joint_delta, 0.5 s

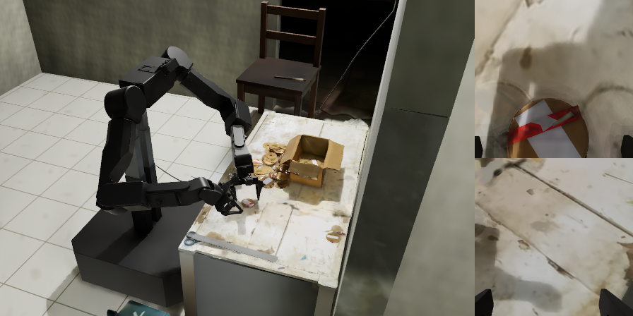R joints -22 49 20 -93 -56 22 50, 480 -289 141, 60 47 -65, 61 -79 0, 67. L joints 51 -9 -80 76 52 9 -53, 461 -106 20, 28 -43 -86, -84 -54 -1, 91. Camera 899 -1472 1210, -27 78 -56, 94 33 0

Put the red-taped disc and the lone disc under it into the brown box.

R500500500500500500500501 L494499497489498496507501
